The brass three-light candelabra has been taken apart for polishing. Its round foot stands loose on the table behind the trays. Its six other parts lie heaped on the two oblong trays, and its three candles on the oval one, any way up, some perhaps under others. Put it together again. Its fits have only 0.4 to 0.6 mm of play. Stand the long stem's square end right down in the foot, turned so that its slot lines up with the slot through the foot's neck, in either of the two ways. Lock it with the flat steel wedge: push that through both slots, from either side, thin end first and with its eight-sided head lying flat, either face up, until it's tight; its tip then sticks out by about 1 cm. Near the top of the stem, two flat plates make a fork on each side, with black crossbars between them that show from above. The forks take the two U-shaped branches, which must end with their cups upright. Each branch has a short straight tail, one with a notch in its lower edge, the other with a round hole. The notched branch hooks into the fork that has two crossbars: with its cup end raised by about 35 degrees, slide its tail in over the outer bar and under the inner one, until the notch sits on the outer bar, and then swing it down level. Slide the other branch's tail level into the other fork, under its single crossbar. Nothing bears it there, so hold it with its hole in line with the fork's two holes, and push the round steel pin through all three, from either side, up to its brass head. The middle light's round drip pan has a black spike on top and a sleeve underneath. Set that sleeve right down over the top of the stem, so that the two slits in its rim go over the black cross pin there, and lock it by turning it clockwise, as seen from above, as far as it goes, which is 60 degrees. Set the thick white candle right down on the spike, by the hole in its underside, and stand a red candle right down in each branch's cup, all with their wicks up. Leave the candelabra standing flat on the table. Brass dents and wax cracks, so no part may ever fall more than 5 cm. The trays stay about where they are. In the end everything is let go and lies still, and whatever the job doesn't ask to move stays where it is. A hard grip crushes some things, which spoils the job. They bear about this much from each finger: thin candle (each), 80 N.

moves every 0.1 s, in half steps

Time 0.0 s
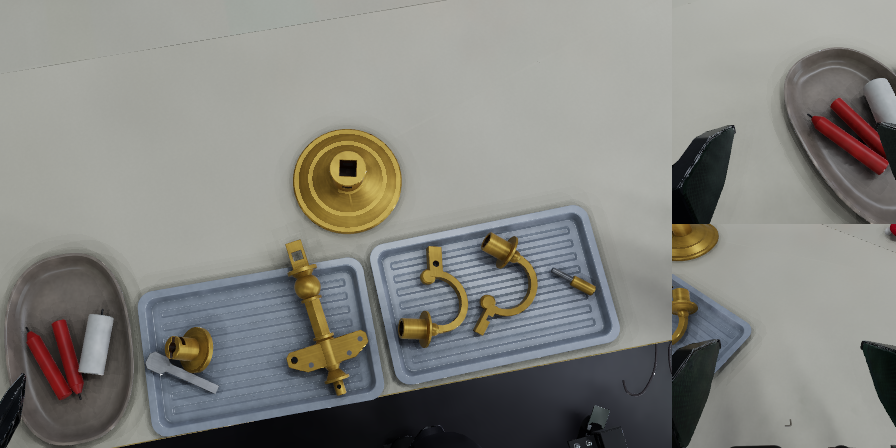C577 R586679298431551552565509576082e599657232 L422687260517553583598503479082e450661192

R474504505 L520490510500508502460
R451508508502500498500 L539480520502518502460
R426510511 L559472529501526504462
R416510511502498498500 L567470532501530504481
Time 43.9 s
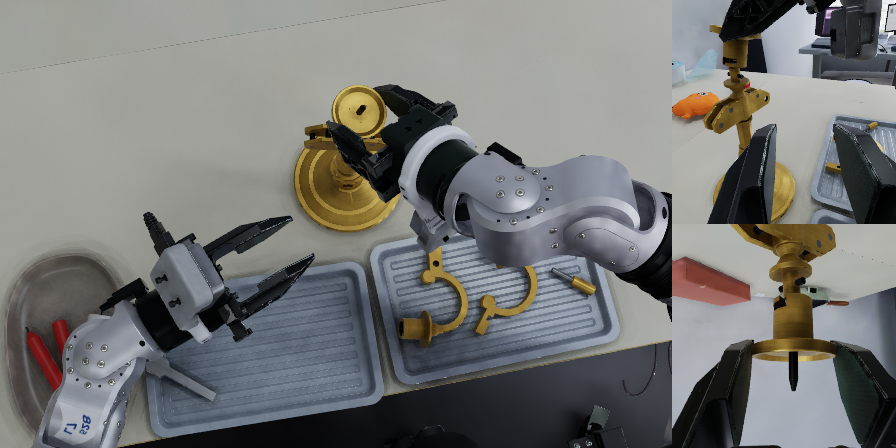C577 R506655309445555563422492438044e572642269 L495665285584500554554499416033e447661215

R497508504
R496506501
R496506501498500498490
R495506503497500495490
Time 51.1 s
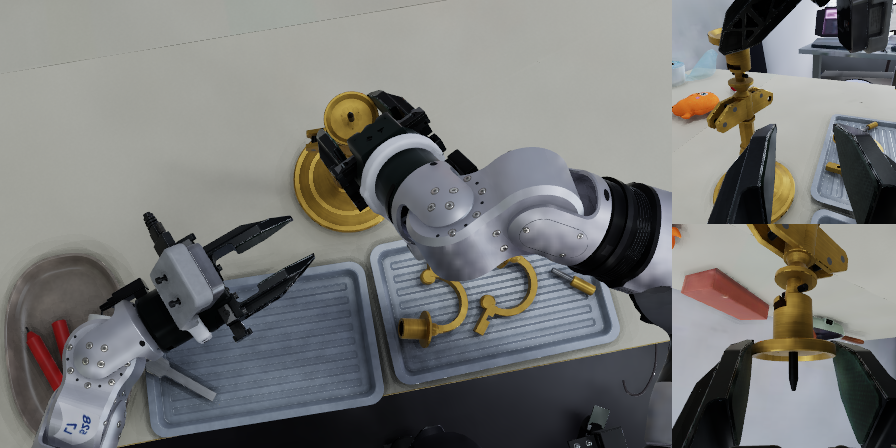C577 R505656308464564568419515443044e563636271 L495665285584500554554499416033e447661215

R494488499512500500490
R496488501505500503490
R496488501
R496488501
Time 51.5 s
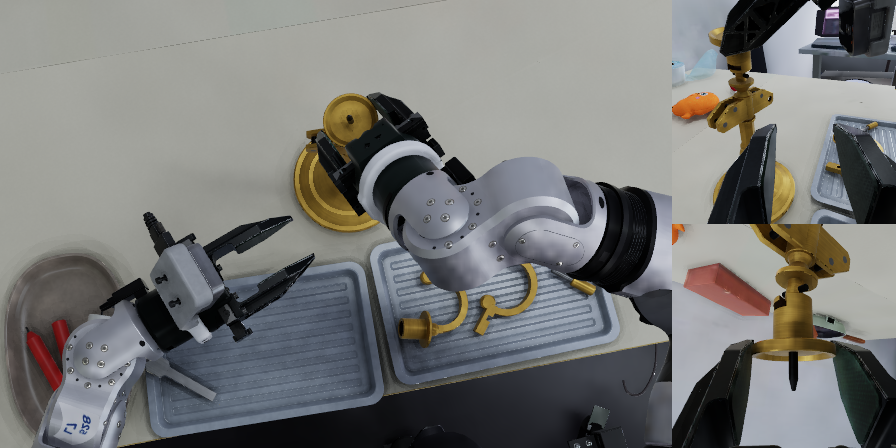C577 R505656308465563569419517443044e563636271 L495665285584500554554499416033e447661215

R496488501
R496488501
R496492501
R498494502
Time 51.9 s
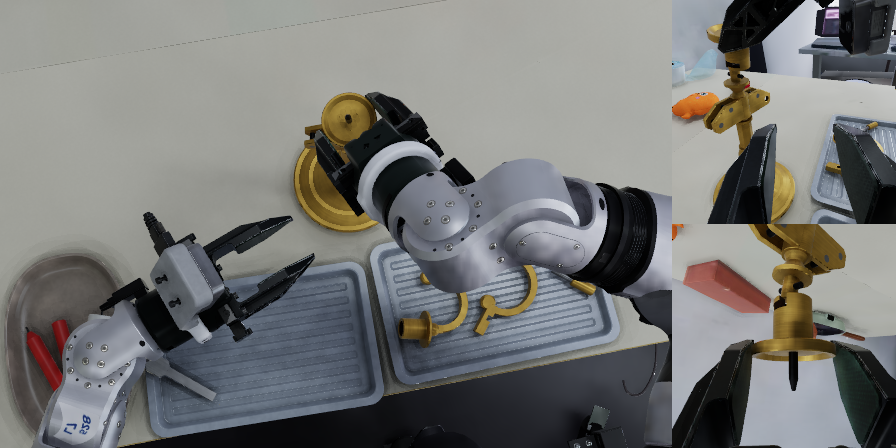C577 R504655308464562570419517444044e563636271 L495665285584500554554499416033e447661215

R500494502
R500496502
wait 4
R500500502
R497500504502500502490
R499502504
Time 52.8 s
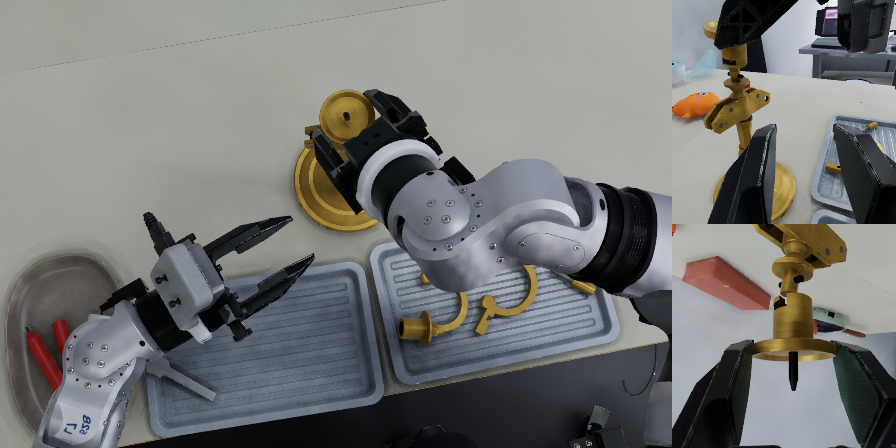C577 R504655308464561570419517444044e563636271 L495665285584500554554499416033e447661215

R500506502
R500510500
R500510500
R500508498
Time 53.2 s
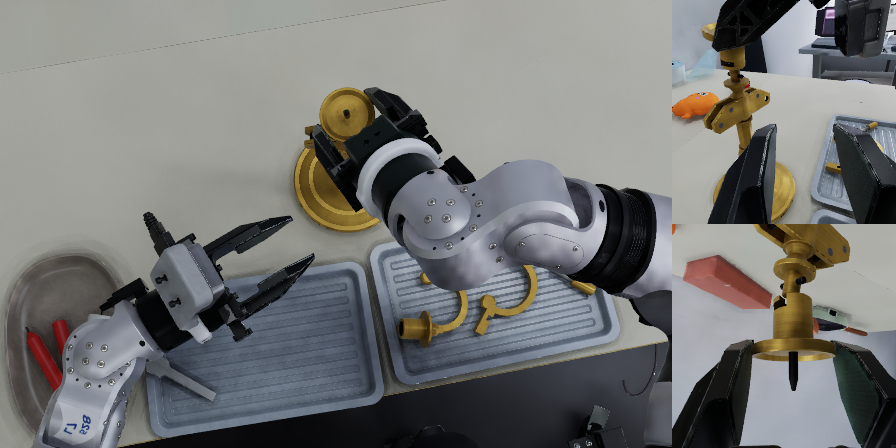C577 R504655308463560571419516444044e563637271 L495665285584500554554499416033e447661215

R500506498
R500506500
R502506502
R504506503
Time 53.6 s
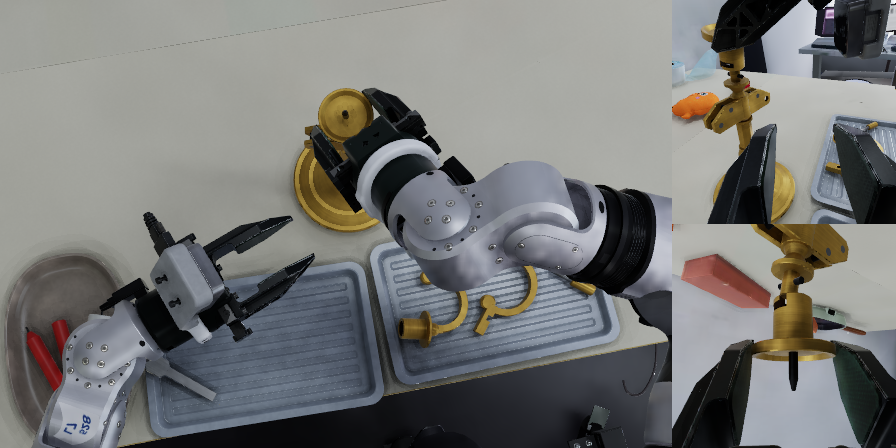C577 R504655308463560571419516444044e563637271 L495665285584500554554499416033e447661215

R503506505
R505508505
R505508505
R505508505
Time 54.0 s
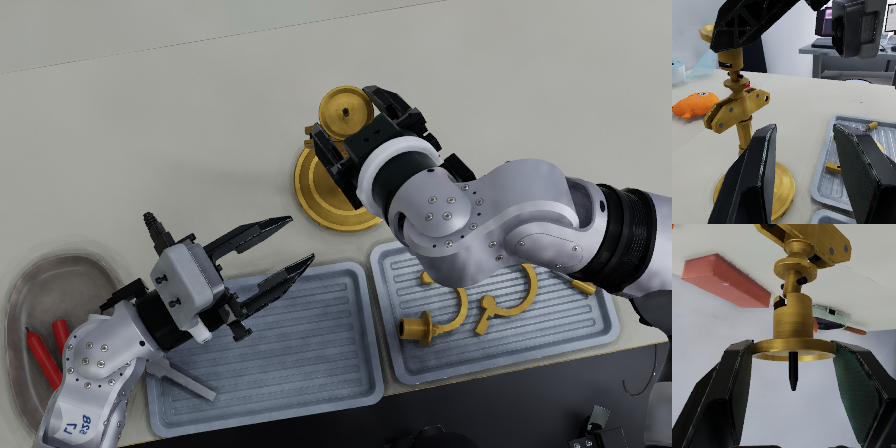C577 R504655309462560571419516443044e563637271 L495665285584500554554499416033e447661215

R505508505494502499490
R505510505485502503490
R505510503476500505490
R504512501470498508490
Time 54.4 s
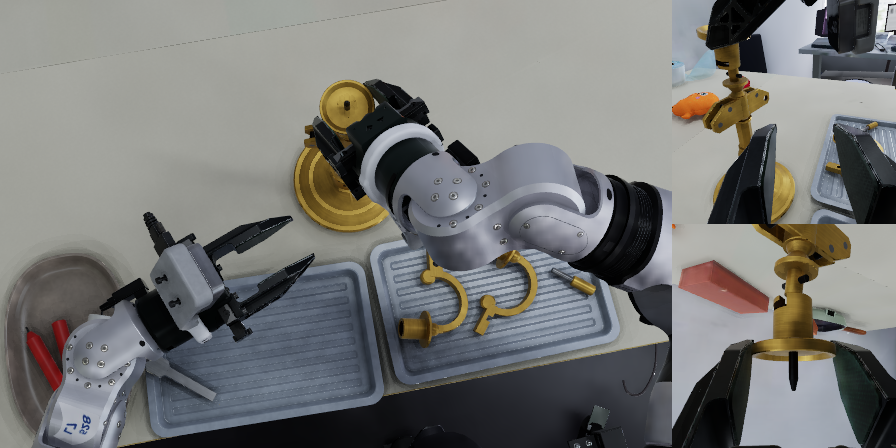C577 R504655310461563567418510443044e563636271 L495665285584500554554499416033e447661215

R504512501465500509490
R504512499476500505490
R503510496487500501490
R501510494
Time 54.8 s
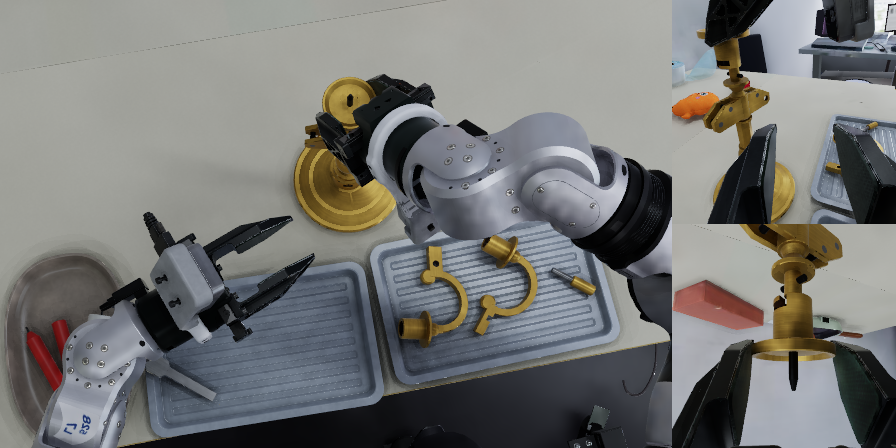C577 R504655311459568560418500443044e563635271 L495665285584500554554499416033e447661215

R503510496
R503510496
R503510496
R503508496
R502508498
R502508498
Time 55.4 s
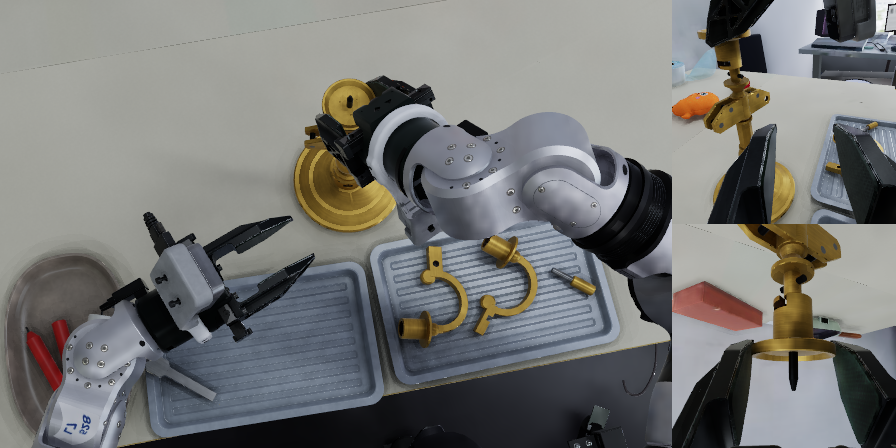C577 R504655311458569559418500443044e563635271 L495665285584500554554499416033e447661215

R502508498
R500508498
R500506500493500494490
R498506502490500490490
R498506502486500487490
R497504504486500487490
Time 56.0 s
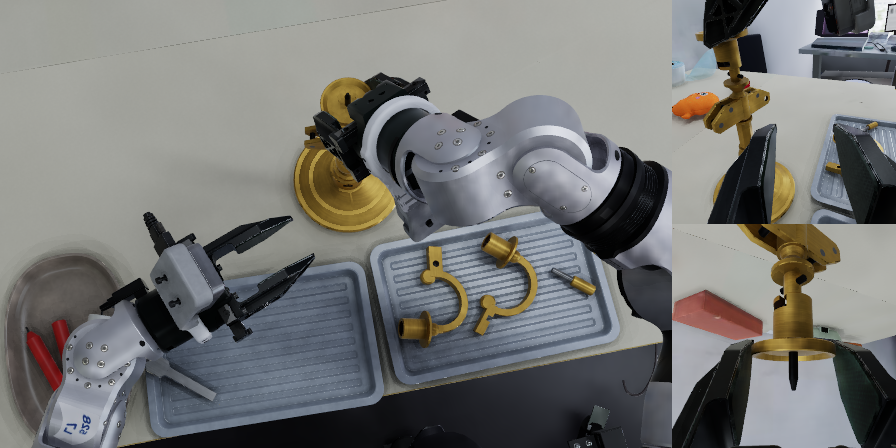C577 R504656311462574556418501443044e560632272 L495665285584500554554499416033e447661215

R497504504486500487490
R499504504486500487490
R500504502488500487490
R500504502490500490490
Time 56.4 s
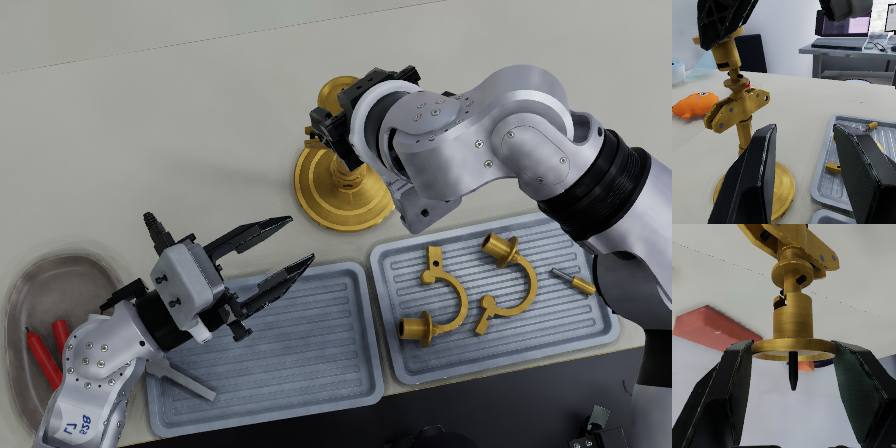C577 R504656311467580550418502442044e555629272 L495665285584500554554499416033e447661215

R502502500493500493490
hold
hold
R502500498
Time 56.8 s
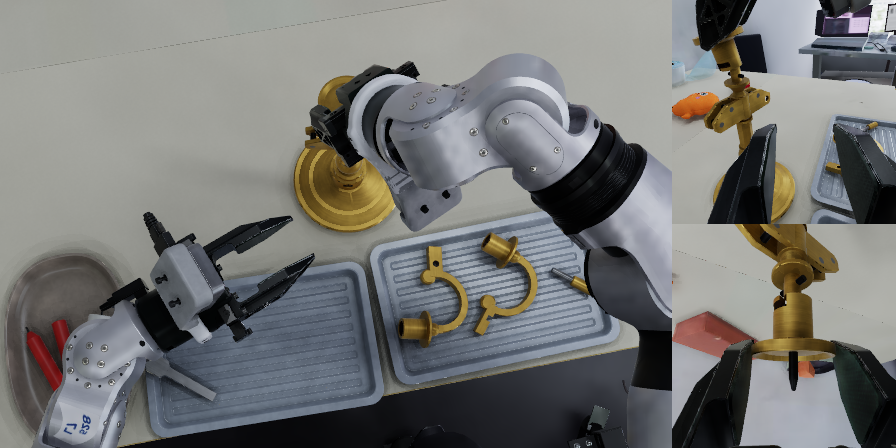C577 R504656311468582548418502443044e553627271 L495665285584500554554499416033e447661215

R503500496
R503502496
hold
hold
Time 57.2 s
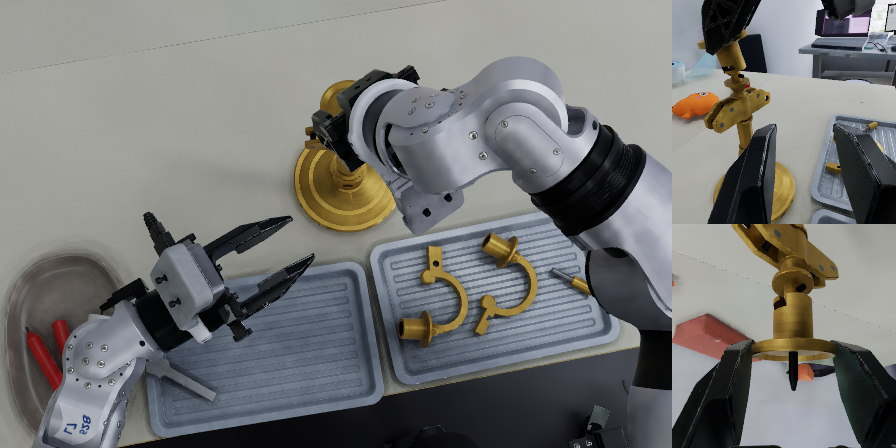C577 R504657311469583547419503442044e554628271 L495665285584500554554499416033e447661215

hold
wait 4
R500498498505500505490
R502500498508498510490
R503500496515496515490
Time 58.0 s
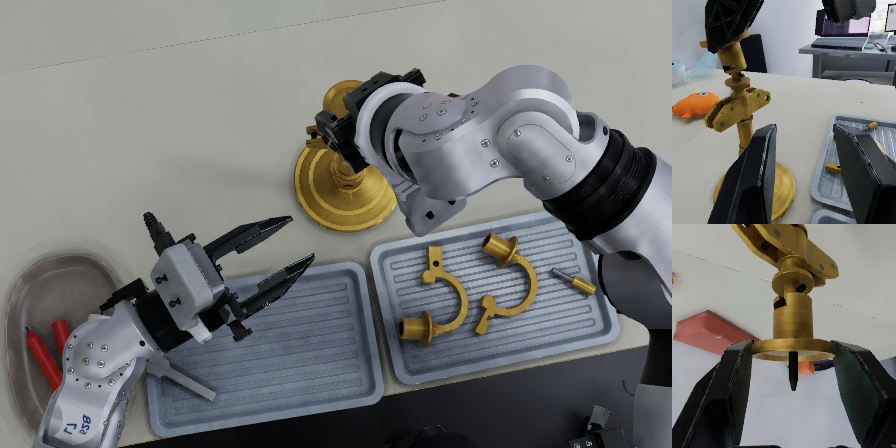C577 R505657311467581549418501443044e556629272 L495665285584500554554499416033e447661215

R501502496519496516490
R499502496519496516490
R497502495516496513490
R497502495509496508490
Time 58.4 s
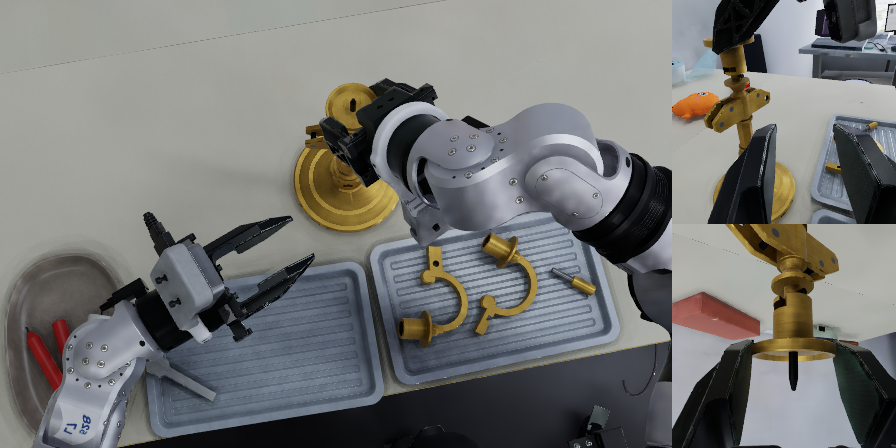C577 R505657310458571556419498441044e563635271 L495665285584500554554499416033e447661215

R498502498504496503490
hold
hold
hold
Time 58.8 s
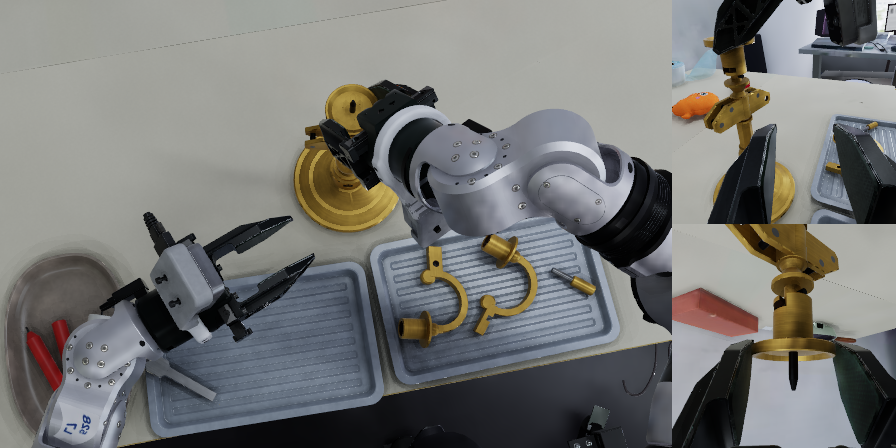C577 R505657310457570557420499441044e564636271 L495665285584500554554499416033e447661215

hold
R500502500500500500514
R500502500500500500512
R500500502500500500510
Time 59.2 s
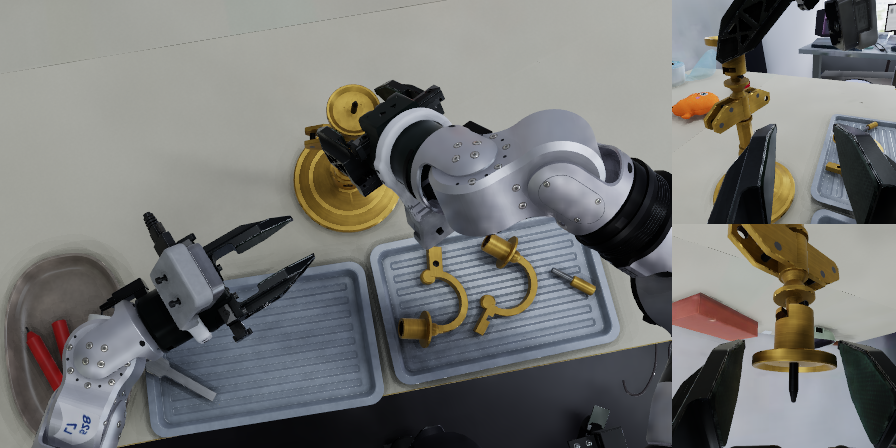C577 R505659310458571556420499440054e564636271 L495665285584500554554499416033e447661215

R496492501
R496492501
R496494499
R498496500
